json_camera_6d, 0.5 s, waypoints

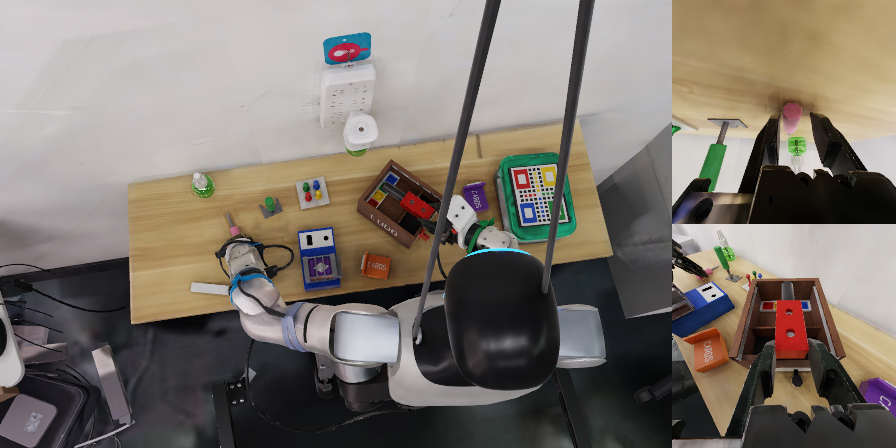R 182 -19 1192, -71 -37 60, 60 -76 24, 29. L -204 40 1241, -25 -19 95, -89 43 -15, 31. Camera 1220, 0 -27 -96
{"right": {"position": [0.182, -0.019, 1.192], "rotation": [-0.371, -0.529, -0.764, 0.599, -0.764, 0.238], "gripper": 0.029}, "left": {"position": [-0.204, 0.040, 1.241], "rotation": [0.380, 0.885, 0.271, -0.892, 0.428, -0.147], "gripper": 0.031}}

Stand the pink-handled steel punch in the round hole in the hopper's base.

{"right": {"position": [0.183, -0.018, 1.194], "rotation": [-0.372, -0.536, -0.758, 0.606, -0.758, 0.239], "gripper": 0.000}, "left": {"position": [-0.203, 0.039, 1.242], "rotation": [0.378, 0.886, 0.269, -0.893, 0.425, -0.144], "gripper": 0.000}}
